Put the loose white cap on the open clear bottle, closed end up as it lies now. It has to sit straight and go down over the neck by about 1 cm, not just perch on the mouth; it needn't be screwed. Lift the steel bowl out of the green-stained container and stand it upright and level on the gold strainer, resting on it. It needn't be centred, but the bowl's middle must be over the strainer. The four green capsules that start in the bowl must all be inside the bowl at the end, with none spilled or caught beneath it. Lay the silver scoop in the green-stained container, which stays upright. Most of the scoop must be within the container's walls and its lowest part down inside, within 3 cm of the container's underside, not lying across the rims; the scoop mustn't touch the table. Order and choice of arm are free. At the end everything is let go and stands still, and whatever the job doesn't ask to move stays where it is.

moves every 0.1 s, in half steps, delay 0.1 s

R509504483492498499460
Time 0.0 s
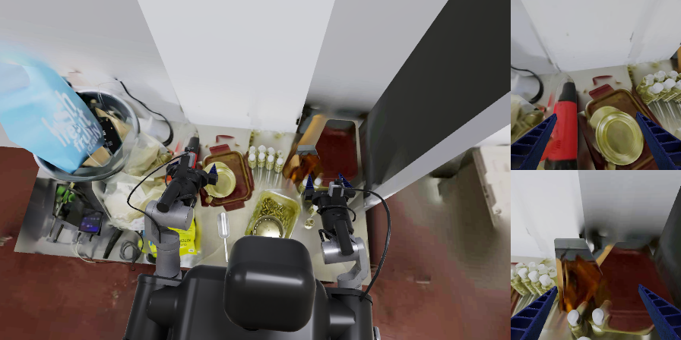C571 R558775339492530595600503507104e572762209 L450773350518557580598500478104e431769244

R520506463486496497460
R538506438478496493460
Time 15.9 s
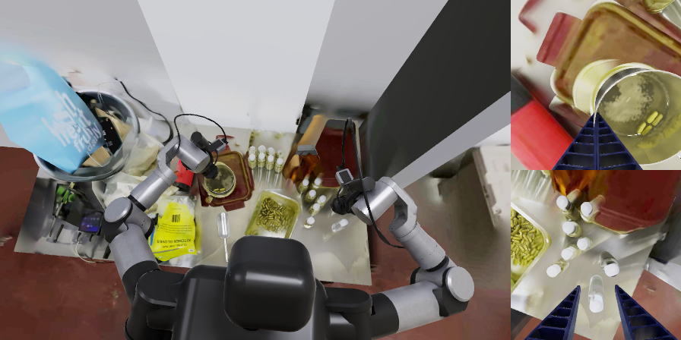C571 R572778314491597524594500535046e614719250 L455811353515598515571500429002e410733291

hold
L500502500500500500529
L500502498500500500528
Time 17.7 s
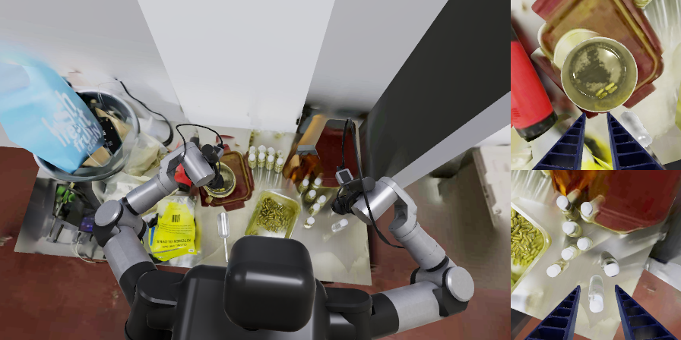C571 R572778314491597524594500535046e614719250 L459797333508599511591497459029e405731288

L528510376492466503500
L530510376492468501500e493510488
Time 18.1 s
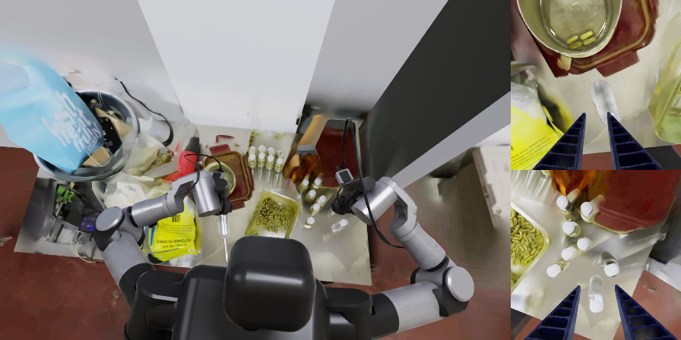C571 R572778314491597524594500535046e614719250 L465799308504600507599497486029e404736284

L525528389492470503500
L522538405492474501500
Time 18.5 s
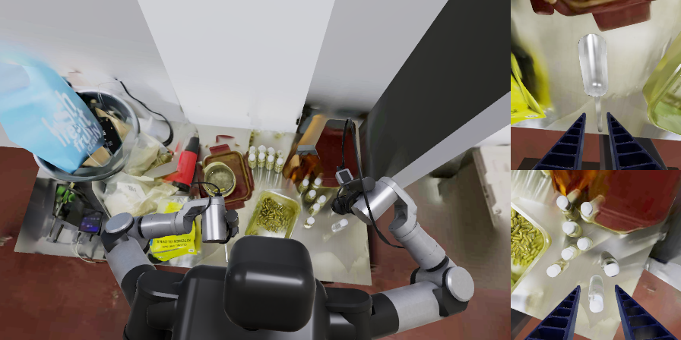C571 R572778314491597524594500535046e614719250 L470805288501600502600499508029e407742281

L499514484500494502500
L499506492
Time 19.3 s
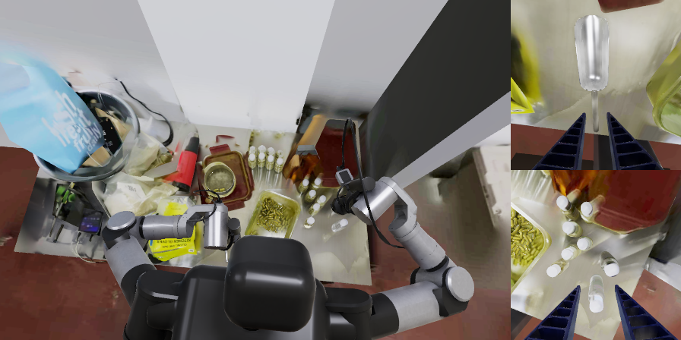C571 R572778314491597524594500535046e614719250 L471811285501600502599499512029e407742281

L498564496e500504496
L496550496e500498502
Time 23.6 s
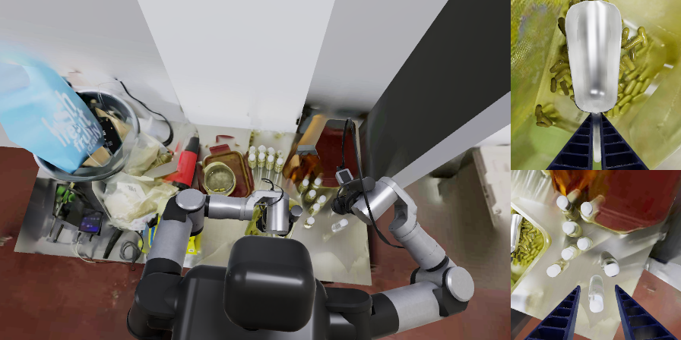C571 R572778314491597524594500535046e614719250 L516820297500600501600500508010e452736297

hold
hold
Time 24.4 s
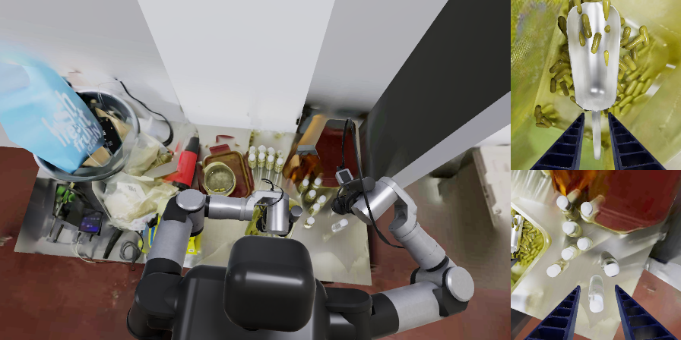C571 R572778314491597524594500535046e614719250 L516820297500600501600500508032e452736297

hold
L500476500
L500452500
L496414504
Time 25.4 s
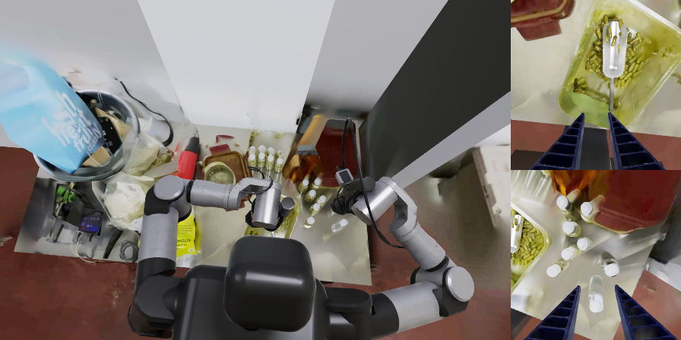C571 R572778314491597524594500535046e614719250 L506791297500600501600500508032e442722304

L496494502
hold
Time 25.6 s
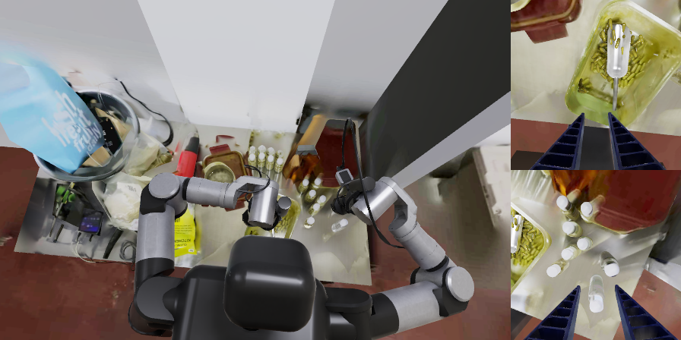C571 R572778314491597524594500535046e614719250 L504790298500600501600500508032e440719305

hold
hold
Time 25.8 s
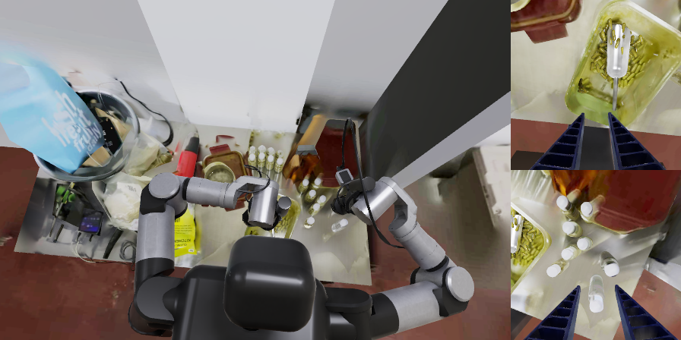C571 R572778314491597524594500535046e614719250 L504790298500600501600500508032e440719305

hold
hold
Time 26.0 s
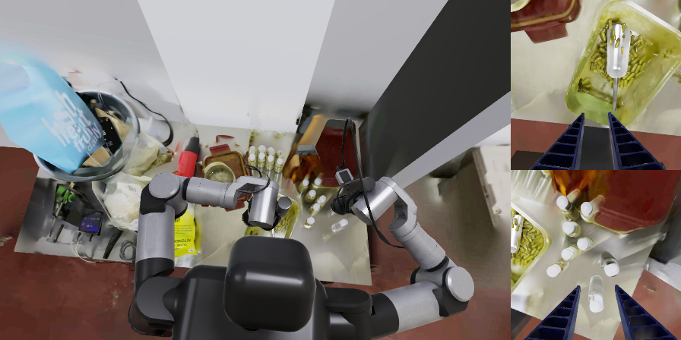C571 R572778314491597524594500535046e614719250 L504790298500600501600500508032e440719305

hold
hold
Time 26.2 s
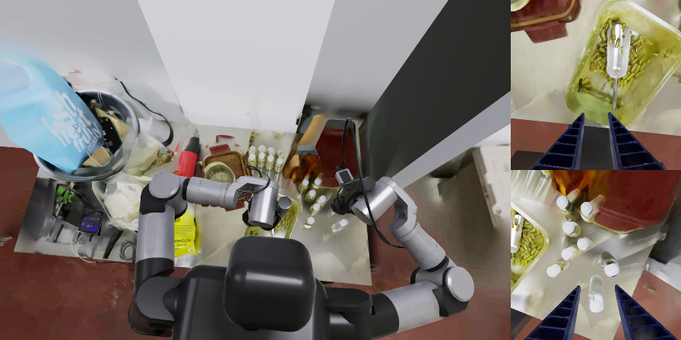C571 R572778314491597524594500535046e614719250 L504790298500600501600500508032e440719305

hold
hold
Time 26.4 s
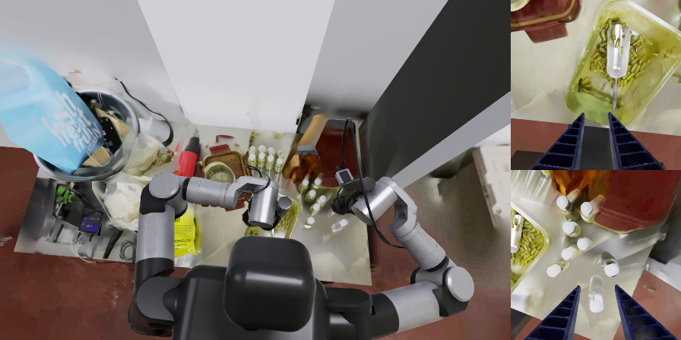C571 R572778314491597524594500535046e614719250 L504790298500600501600500508032e440719305

hold
hold
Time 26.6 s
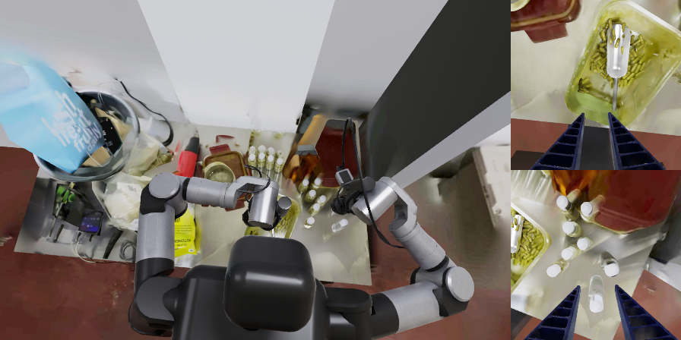C571 R572778314491597524594500535046e614719250 L504790298500600501600500508032e440719305

hold
hold
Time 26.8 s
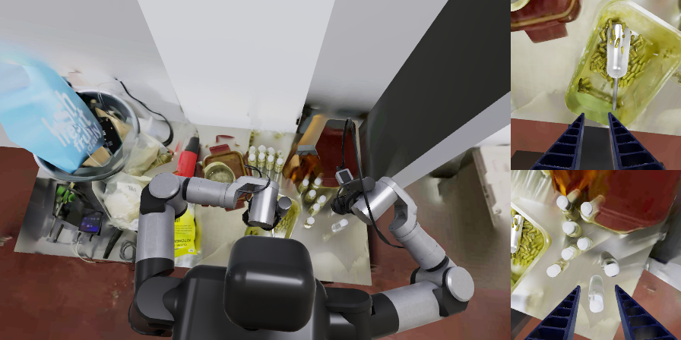C571 R572778314491597524594500535046e614719250 L504790298500600501600500508032e440719305

done
